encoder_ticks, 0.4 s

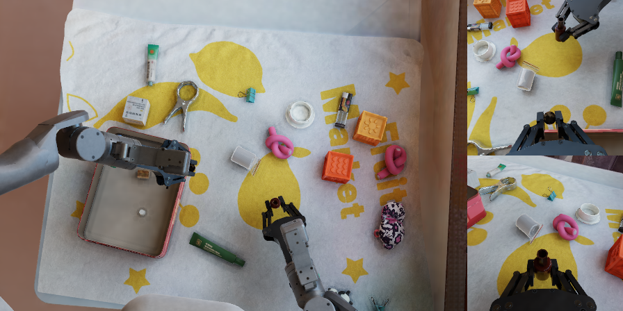R joints -7 49 -61 -108 28 -8 -33, 327 -91 64, 83 41 -37, 46 -89 6, 21. L joints -90 55 127 -101 -49 -2 -28, 367 87 118, 6 -70 -71, -99 3 -12, 16. Camera 146 -32 1366, 20 3 -98, 14 -99 0
1973,2610,1351,819,2371,1953,1677,21,1028,2668,3494,896,1491,2030,1726,16

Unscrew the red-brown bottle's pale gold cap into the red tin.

1961,2623,1348,842,2403,1928,1713,0,1093,2709,3488,943,1541,2008,1740,0
